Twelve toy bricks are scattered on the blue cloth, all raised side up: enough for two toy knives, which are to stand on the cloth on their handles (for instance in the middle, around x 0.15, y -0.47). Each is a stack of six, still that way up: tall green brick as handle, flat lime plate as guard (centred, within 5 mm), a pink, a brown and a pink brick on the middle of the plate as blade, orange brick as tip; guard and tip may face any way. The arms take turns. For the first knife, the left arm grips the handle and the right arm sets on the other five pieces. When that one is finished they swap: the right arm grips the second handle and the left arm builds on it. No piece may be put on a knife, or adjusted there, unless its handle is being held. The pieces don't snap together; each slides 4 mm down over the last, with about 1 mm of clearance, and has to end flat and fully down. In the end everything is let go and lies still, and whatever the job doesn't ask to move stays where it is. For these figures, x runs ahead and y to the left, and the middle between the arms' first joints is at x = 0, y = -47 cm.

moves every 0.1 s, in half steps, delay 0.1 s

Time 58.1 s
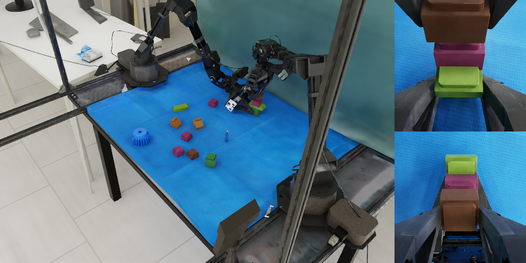C540 R564702547498600501438500422031 L562715542574543448443499418031

R501516494
R501516494
R501514492
R501514492
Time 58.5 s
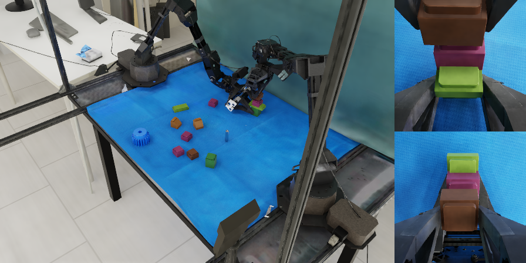C540 R563702547498600502438500422031 L562715542574543448443499418031

R503514491
R501514492
R503510493
R501506496
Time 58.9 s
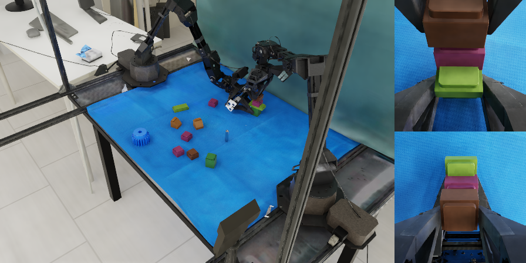C540 R564704546498600501438500422031 L562715542574543448443499418031

R500504498
hold
hold
hold
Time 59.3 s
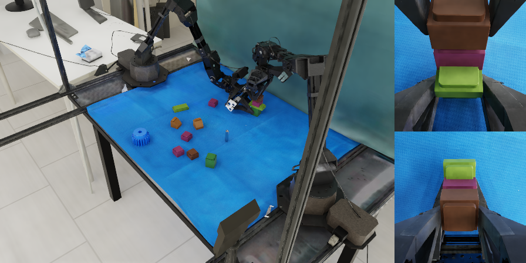C540 R564704546498600500438499422031 L562715542574543448443499418031

hold
R500498500
hold
R500504500
R500508498498500500490
R502508498
R502506500
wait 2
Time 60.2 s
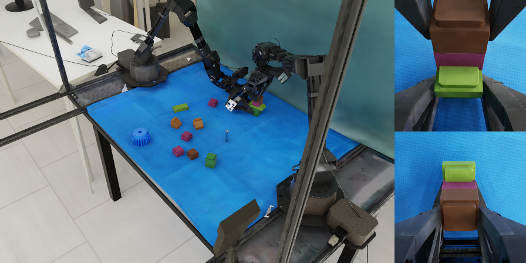C540 R564705546499600500437499422031 L562715542574543448443499418031

hold
R500500500498500500517
R500498502498500500517
R500496502500500500523
R499488506502500502513
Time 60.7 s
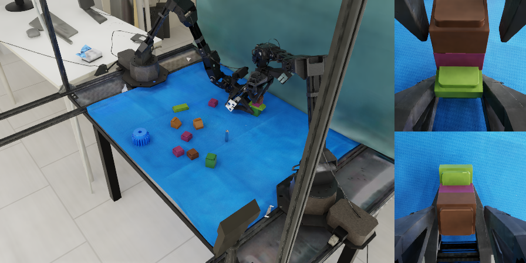C540 R564707545499600498437497422051 L562715542574543448443499418031

R499470508504500501506
R499454508
R499436506
R497422507
